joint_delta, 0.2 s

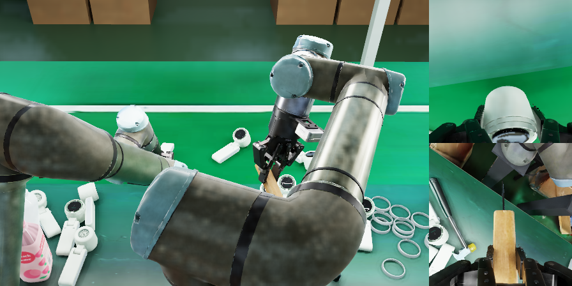R joints 65 -100 100 -72 -83 -55, 372 -206 300, -22 24 -94, -46 83 32, 30. L joints 67 -64 110 -162 -85 -11, 674 104 69, 44 -8 -89, 18 98 0, 60. Camera -336 -81 962, 78 0 -62, 0 -100 0

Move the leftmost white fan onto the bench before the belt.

R500500500500500500470 L455437632440536424459
